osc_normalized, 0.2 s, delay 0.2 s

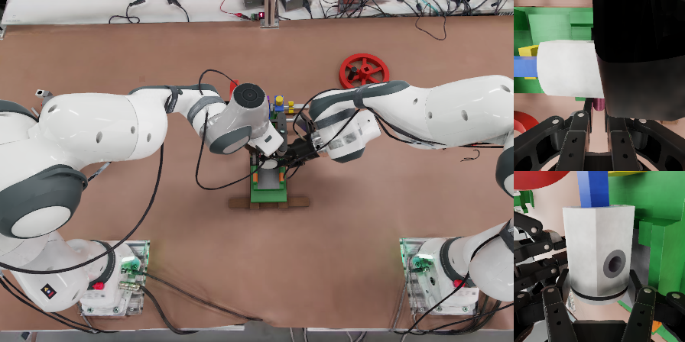R 306 12 109, -10 80 -59, -9 -59 -80, 60. L 333 58 110, 0 0 -100, -100 -1 0, 13. Camera -47 30 1042, 33 2 -94, -1 -100 -3

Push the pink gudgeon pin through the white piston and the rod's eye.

[0.001, 0.000, 0.012, 0.000, 0.000, 0.000, 0.56, 0.004, 0.003, 0.016, 0.000, 0.000, 0.000, 1.00]
